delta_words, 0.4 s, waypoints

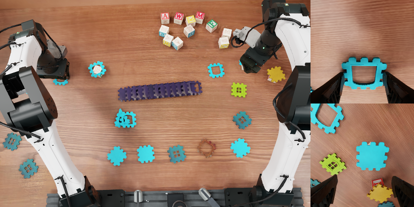R 307 804 406, 0 100 0, 69 1 72, 81. L -372 874 389, 0 100 -1, 100 0 -9, 51. Camera 887, -3 95 31, 100 3 0

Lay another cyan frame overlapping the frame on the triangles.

R right 0 tipaway 0 close 1 L right 11 up 65 near 10 tipaway 2 ccw 1 tipleft 1 close 4
